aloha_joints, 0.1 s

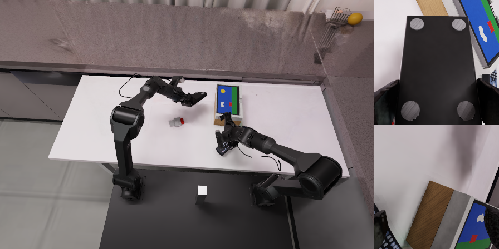R joints 39 76 -34 -28 16 -52, 268 -113 116, 57 29 -77, 69 34 64, 99. L joints -13 115 -84 -56 56 44, 406 54 128, 13 -71 -70, -50 -65 57, 76. Camera -181 37 947, 48 2 -88, 5 -100 0
[-0.229, 2.003, -1.460, -0.976, 0.971, 0.775, 0.76, 0.681, 1.322, -0.599, -0.488, 0.283, -0.910, 0.99]

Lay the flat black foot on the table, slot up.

[-0.250, 1.866, -1.329, -1.047, 0.932, 0.431, 0.35, 0.607, 1.302, -0.493, -0.436, -0.178, -0.795, 1.00]
